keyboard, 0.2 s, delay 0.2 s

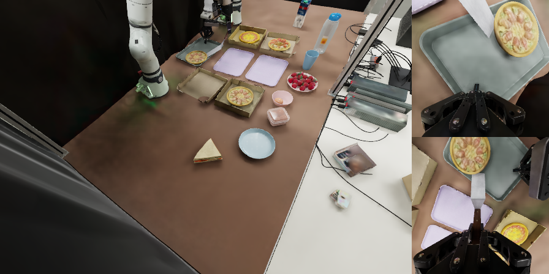R 120 678 1347, 15 99 1, 2 -1 100, 23. L -62 850 1530, -20 95 -24, -91 -27 -31, 0. Camera 867, -6 83 56, 100 7 0

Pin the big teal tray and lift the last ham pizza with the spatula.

R> a2 f7 w3 j2 x22 L> x1
